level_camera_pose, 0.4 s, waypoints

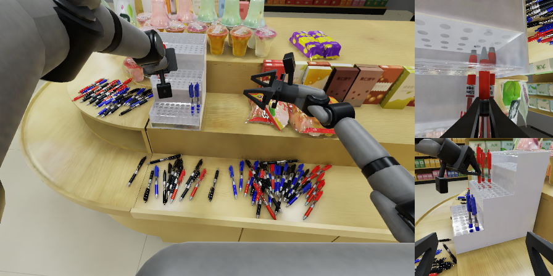R 136 339 558, -92 0 38, 38 1 92, 89. L -162 328 658, -22 58 79, -97 -1 -26, 9. Base. Camera 663, 0 72 70, 100 0 0
R534585389408500538538501592089 L460582415478558579403499474009 B500500500

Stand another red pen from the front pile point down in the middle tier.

L460585415478558579403499474000
